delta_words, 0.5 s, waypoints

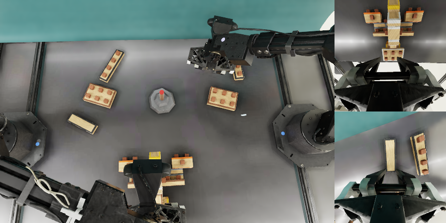R 157 688 377, 8 97 24, 97 -2 -25, 31. L -35 562 -82, -4 100 1, 100 4 5, 55. Camera 704, 1 96 29, 100 -1 0

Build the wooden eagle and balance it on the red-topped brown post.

R up 30 near 7 ccw 4 close 31 L up 2 near 2 tipaway 0 open 1
